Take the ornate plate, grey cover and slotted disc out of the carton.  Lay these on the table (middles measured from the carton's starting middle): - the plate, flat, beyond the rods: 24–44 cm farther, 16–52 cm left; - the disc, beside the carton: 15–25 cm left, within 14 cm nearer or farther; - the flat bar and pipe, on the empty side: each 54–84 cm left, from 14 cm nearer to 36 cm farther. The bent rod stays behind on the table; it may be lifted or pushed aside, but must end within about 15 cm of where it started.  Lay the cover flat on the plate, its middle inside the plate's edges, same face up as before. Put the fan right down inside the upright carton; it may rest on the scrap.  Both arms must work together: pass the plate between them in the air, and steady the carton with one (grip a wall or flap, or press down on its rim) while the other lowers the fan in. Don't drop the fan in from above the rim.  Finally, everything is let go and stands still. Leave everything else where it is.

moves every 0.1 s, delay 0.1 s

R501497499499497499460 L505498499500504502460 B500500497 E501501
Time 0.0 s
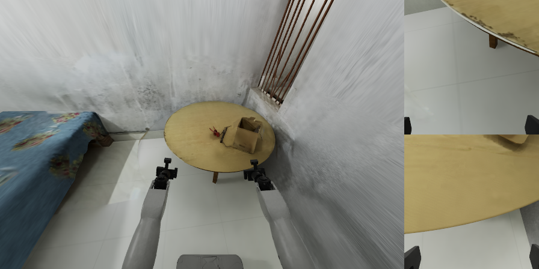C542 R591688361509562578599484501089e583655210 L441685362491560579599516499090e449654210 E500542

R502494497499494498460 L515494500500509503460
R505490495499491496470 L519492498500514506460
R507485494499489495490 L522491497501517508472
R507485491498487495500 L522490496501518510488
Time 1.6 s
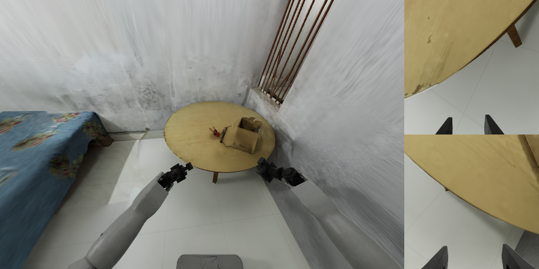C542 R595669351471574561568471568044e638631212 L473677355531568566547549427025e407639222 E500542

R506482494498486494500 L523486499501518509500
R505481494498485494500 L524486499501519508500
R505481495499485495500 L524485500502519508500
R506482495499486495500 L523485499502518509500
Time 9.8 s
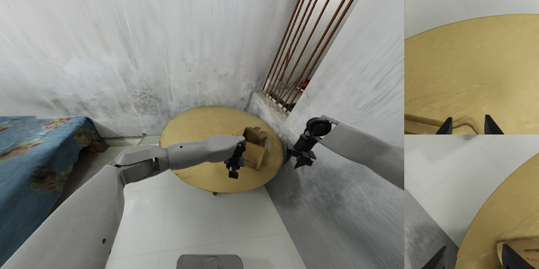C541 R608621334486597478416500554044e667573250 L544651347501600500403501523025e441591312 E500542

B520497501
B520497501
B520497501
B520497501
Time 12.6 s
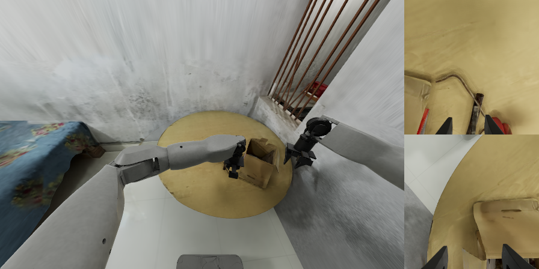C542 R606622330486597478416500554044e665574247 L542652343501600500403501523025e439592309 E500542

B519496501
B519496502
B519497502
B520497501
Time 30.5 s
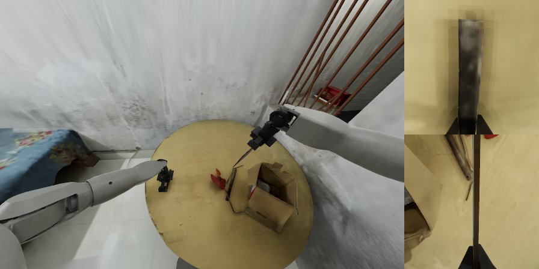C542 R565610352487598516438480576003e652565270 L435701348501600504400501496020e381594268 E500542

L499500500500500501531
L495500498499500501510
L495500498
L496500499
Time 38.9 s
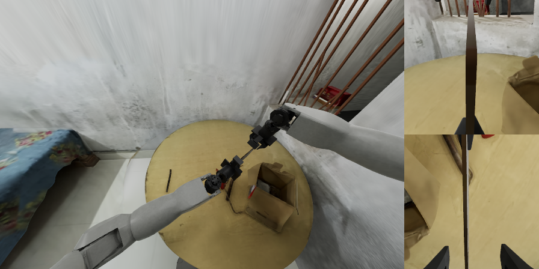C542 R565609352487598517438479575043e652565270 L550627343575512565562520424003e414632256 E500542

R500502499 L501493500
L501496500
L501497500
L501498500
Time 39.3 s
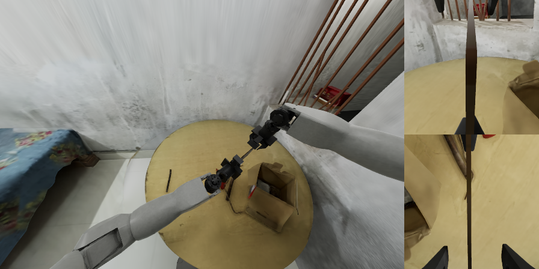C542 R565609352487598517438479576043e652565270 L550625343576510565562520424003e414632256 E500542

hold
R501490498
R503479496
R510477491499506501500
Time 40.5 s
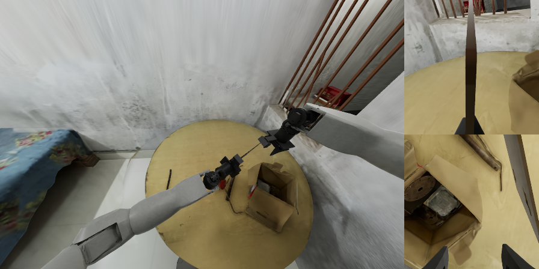C542 R580609339486599507477490597043e661562256 L548629347578517561553534423003e410627262 E500542

R523515485494517502500 L475521530507503518498
R523511487495517502500 L476519530507503518498
R522514485494516502500 L477519529507503518498
R523518483494516502500 L475518530508502518498
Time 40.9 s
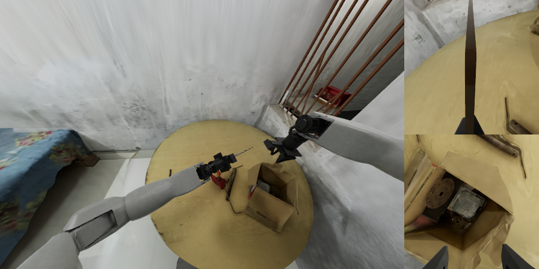C542 R588615334484599502501498600043e665561248 L540637357576530558537553424003e405619269 E500542

R523517483494517502500 L474519531508502518498
R523517483494517502500 L474519530507502517498e495484513
R523517483494517502500 L474518531507502517498e496485513
R523520483493517502500 L475518530508502517498
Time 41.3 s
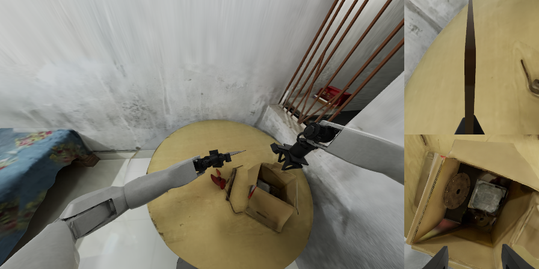C542 R596621327480598498524507597043e667560239 L532645367570541558518568429003e403612275 E500542

R523522483493516502500 L476519529507503518498
R519526484493514503500 L475517531508502517498
R517528484493512503500 L474515533508502517498
R512531486494508503500 L475515533508502517498
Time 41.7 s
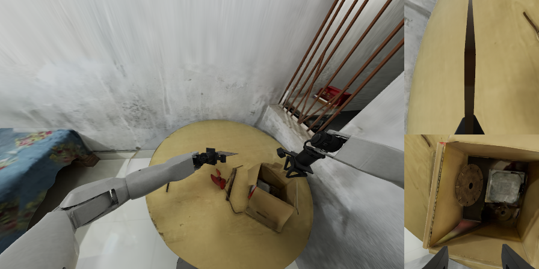C542 R602630322475597494542517589043e669560233 L523654376563552558495577436003e403606281 E500542

R508533487494504503500 L476515531508502517498
R504534490495501503500 L477514531508502516498
R501534492496500503500 L477514531508502516498
R498534493496499503500 L477515532508502516498
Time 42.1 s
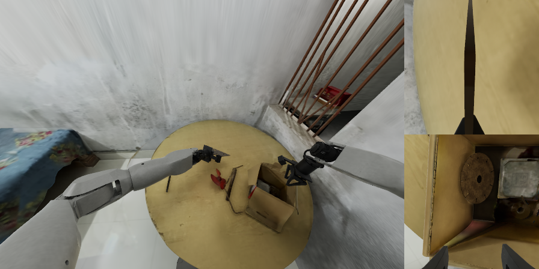C542 R605642318471595488545524586043e669562232 L516661385553560559471579446003e405601286 E500542

R497534492496499503500 L478516532508502516498
R497534493498500503500 L484521528506500513498
R497533493 L491524524505499509498e519508506
R499521495 L496517515503499504498e514510501
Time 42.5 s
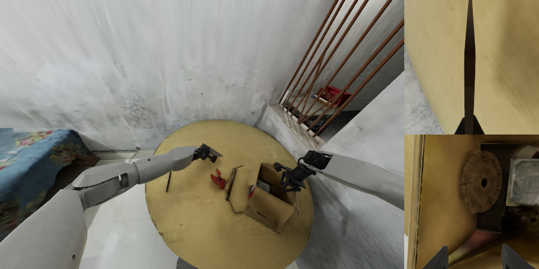C542 R604655315468594485543528586043e668565233 L510669395544564563454576454003e410599291 E500542

R498518496 L500519508
R497518497 L500521507
R498517498 L499520509
R497515496 L497518507
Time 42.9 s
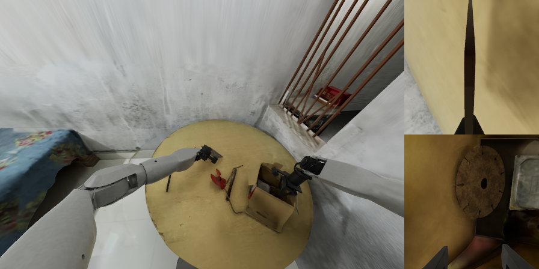C542 R603662314468593485543529586043e667568234 L513676397544564562453576455003e415602291 E500542

R498514497 L496515505
R499512498 L496512505
R499510498 L496511504
R499509498 L495509505
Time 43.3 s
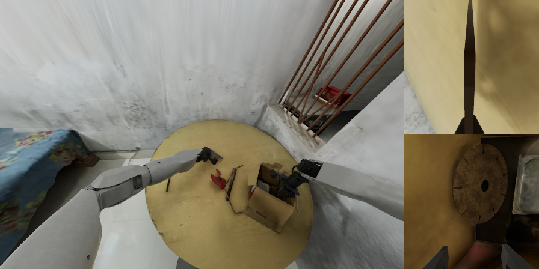C542 R603666313468593485543529586043e667569235 L513680397544564562454576454003e418604291 E500542

R499509498 L494509504
R499509498 L493510504
R499508498 L493509504
R499505499 L493506503
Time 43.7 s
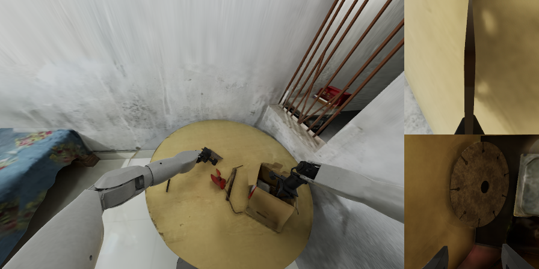C542 R602669313468593485543529586043e667570235 L513683398545564563454576455003e419605291 E500542

R500503500 L493504503
L492505502
L492504502e500505496
L492504502
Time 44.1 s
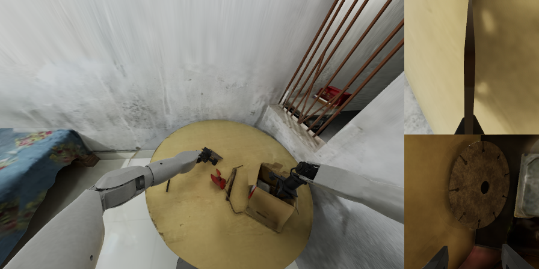C542 R602669313468593485543529585044e666570235 L514683398545564563454576455003e420606291 E500542

L493505501
L494504501
L496503501
L497502500
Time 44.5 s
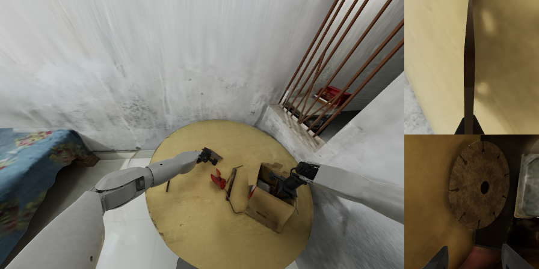C542 R602669313467593485543529585044e666571235 L513683398544563563455577455003e420607290 E500542

L497502500
L498502500
hold
R500507495499499500500 L495509498500500501540
R499513490 L490517496500500501540
R499518489498500500500 L490522492500500500538
R499519490 L492524489499501499517
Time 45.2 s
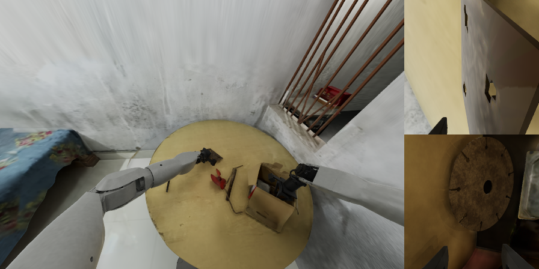C542 R602674310467593483543530585043e666572236 L510687398543563565454577455046e420608289 E500542

R499518496498500500500 L492522489499501499505
R499517498 L492520489
R498516500499499501500 L490512487
R496514500 L488504486
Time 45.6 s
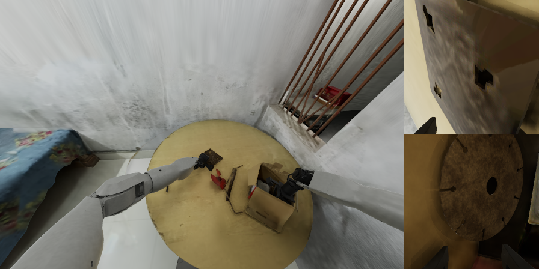C542 R602680309467593482542532585043e665575237 L506696393543564564454576455050e417611286 E500542

R494509503500500502500 L485495484
R489504505501500503500 L483487483
R490500507504500502500 L488474487
R494498508507501501500 L491466492e475489492
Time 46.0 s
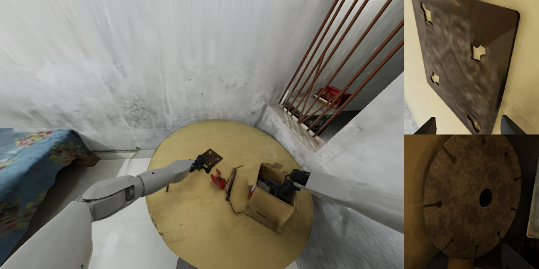C542 R600683311465592484542531585044e664576238 L500692387543564563454576454051e409609283 E500542

R496498508508502501500 L494459496e477488494
R499498504504501500500 L497474496
R502497505506502499500 L500480490499503502500
R500496509510503499500 L503476486497506504500
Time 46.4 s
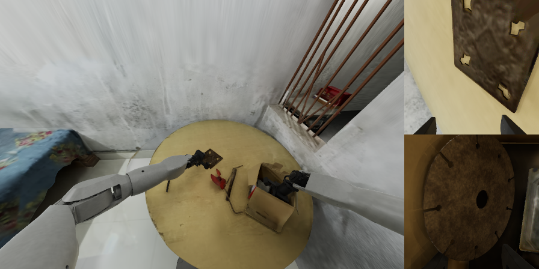C542 R598683314464593493544523587044e664576237 L498678388542564564454576455051e402603282 E500542

R500496509510503499500 L507468484498508504500
R500496509510503500500 L512472487499511507500
R499495513512503501500 L517479487498514509500
R499496510508502501500 L523490483497516511500
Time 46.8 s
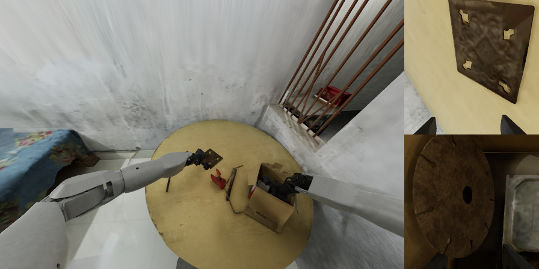C542 R598682317464593508548511587044e665575234 L501669382543571556440569460051e399598284 E500542

R499497508504501500500 L529494481497517510500
R498497506 L532497480496517510500e516498513
R498497506 L530497481496517511500e517501512
R499497506 L529498481496517510500
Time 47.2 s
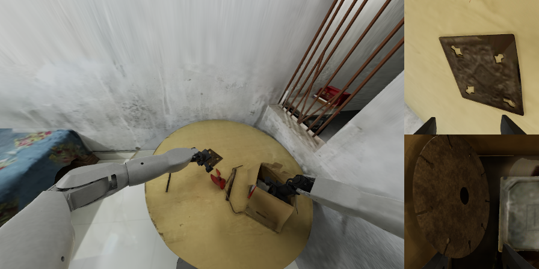C542 R598682317464593510548509587044e666574233 L510669375542580543421556473051e403594290 E500542

R499497506 L529499480496517510500
R499498505 L528498482496517511500
R499498504 L529495484497517511500e524501513
R499499502 L528495484497517511500e526505511
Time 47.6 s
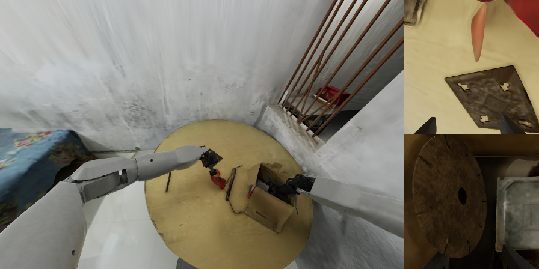C542 R598682318465593511549508587044e666574233 L520669367536589528409540490051e411593295 E500542

L528499481496516510500
L527505477495516511500
L527501479496517511500
L529496482496517510500e532504510
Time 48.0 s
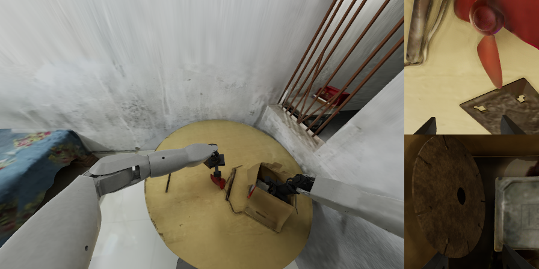C542 R598682318465593511549508587044e666574233 L528671359525595516403524509051e422593300 E500542

L528494485497516510500e534506509
L529499481496516510500
L526505476495517512500
L528506478495516511500
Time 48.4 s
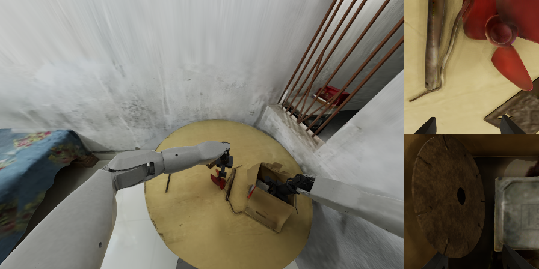C542 R598682318465593511549508587044e666574233 L537670354513599507405510529051e434593304 E500542

L530506481497516510500e540505505
L526512485498511507500e533512500
L521518486498506503500
L512522485497504502500
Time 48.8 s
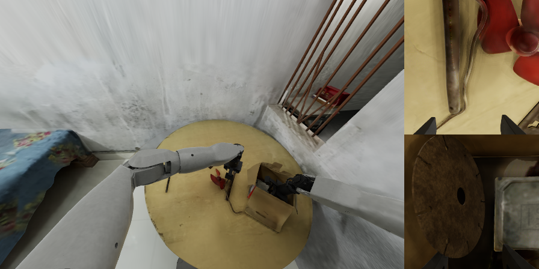C542 R598682318465593511549508587044e666574233 L546671350504600505410502543051e446594306 E500542

L505520488498503502500
L504514493
L504512494
L505509494
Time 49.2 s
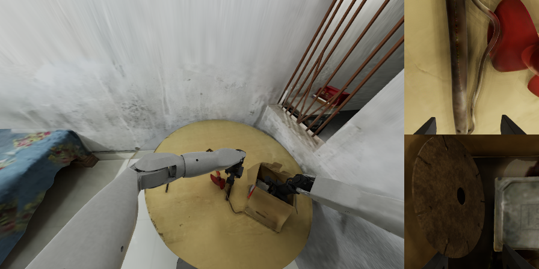C542 R598682318465593511549508587044e666574233 L548679347502600504411500545051e450598304 E500542

L504507494e503509495
L503507494e503509495
L503509493
L504508494
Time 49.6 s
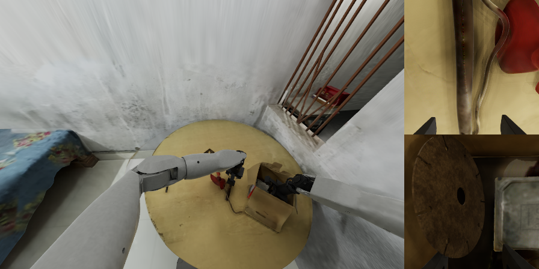C542 R598682318465593511549508587044e666574233 L549681347502600504410500544051e451600303 E500542

L504508494
L503506494
L502504495
L501502496
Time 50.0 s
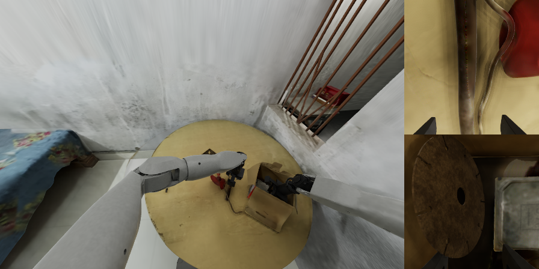C542 R598682318465593511549508587044e666574233 L549682346502600503410500544051e452601303 E500542

L501502496
L501501496
L501501496
L501501496
L501501497
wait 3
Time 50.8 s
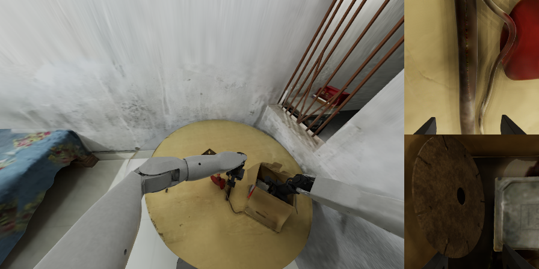C542 R598682318465593511549508587044e666574233 L550683346502600503411500545051e452601302 E500542

hold
R497501502 L500510500500500500485
R495501503 L501519500500499500485
R493501504 L501526498500499500493
R492502503 L501526496
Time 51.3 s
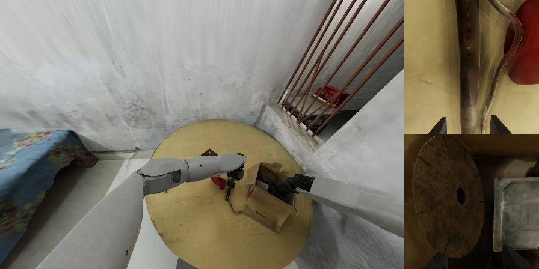C542 R597681319465593512549508587044e666575234 L550689345502600503411501545034e454603301 E500542

R493502501 L501516498
R496502499 L501512500
R498502499 L501512501e505510493
R498502498 L500509502e504509494
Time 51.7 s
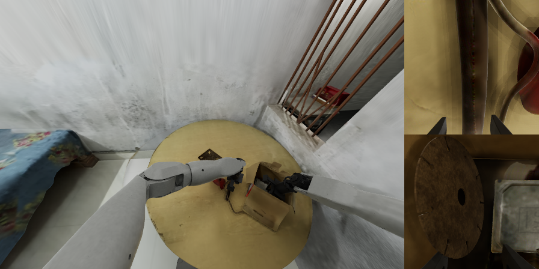C542 R596681320465593512548507587044e665576235 L550695345502600503411500545035e456606299 E500542

R498502498 L500511498
R498502498 L500510499
R498502498 L500509501
R498502498 L500505500
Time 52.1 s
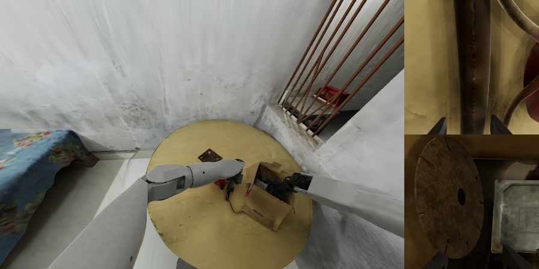C542 R596681320465593512548507587044e665576235 L550698345503600503410501544035e457609298 E500542

R498502498 L500504500
R498502498 L500506501
R498502498 L499508501
R498502498 L499507500
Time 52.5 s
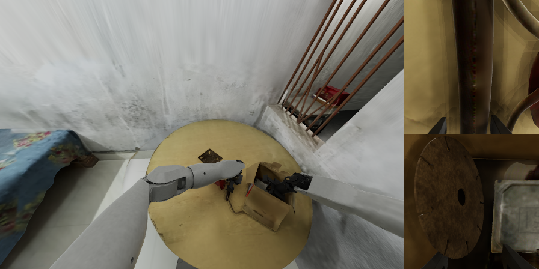C542 R596681320465593512548507587044e665576235 L550700345503600503410501544035e458609297 E500542

R499502499 L500503500
R499502499
R498503498
R498502498
